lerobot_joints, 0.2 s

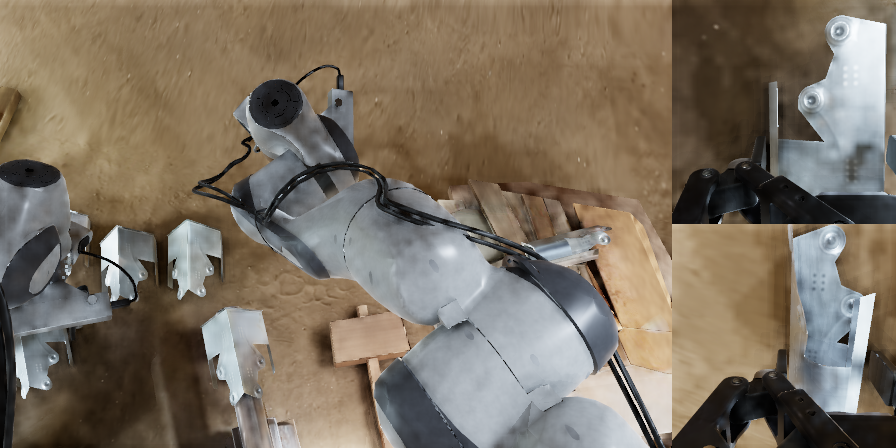R joints 48 59 -11 -73 -3 146 -55, 639 187 18, 30 3 -95, -94 -15 -30, 61. L joints 21 10 9 -152 34 141 -35, 257 524 28, -42 20 -88, -45 80 40, 87. Camera 86 30 975, 43 7 -90, 15 -99 0
{"right_j1.pos": 47.5, "right_j2.pos": 58.5, "right_j3.pos": -10.8, "right_j4.pos": -73.1, "right_j5.pos": -2.9, "right_j6.pos": 146.0, "right_j7.pos": -55.1, "right_grip.pos": 70, "left_j1.pos": 20.6, "left_j2.pos": 10.3, "left_j3.pos": 8.5, "left_j4.pos": -152.3, "left_j5.pos": 33.5, "left_j6.pos": 141.1, "left_j7.pos": -35.2, "left_grip.pos": 100}

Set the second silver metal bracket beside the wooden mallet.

{"right_j1.pos": 47.2, "right_j2.pos": 58.4, "right_j3.pos": -10.5, "right_j4.pos": -73.2, "right_j5.pos": -2.6, "right_j6.pos": 146.7, "right_j7.pos": -54.4, "right_grip.pos": 70, "left_j1.pos": 21.0, "left_j2.pos": 11.6, "left_j3.pos": 8.4, "left_j4.pos": -151.7, "left_j5.pos": 34.3, "left_j6.pos": 141.7, "left_j7.pos": -36.1, "left_grip.pos": 100}
